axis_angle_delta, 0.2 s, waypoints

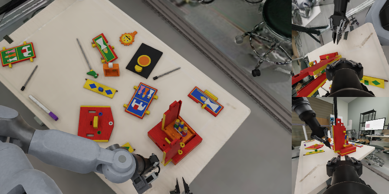R 378 114 43, 55 81 -21, 83 -56 -1, 20. L 353 201 62, 45 -11 -89, -87 19 -46, 0. Camera 106 -6 1335, 28 31 -91, 74 -67 0

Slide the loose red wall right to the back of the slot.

right position: 0.0 0.0 0.0; rotation: -0.91 -0.42 0.03 0.1; gripper: 1.9
left position: 1.6 -0.3 -0.3; rotation: 0.30 -0.55 0.78 0.5
